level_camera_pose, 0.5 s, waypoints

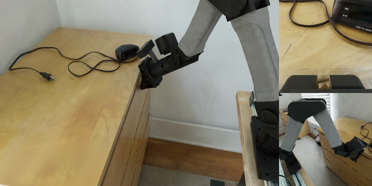R 14 556 717, -74 61 29, 39 3 92, 0. Camera 476, 0 63 78, 100 0 0
R503639429426561529539503592000

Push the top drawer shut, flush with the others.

R512636428424558530537501593041
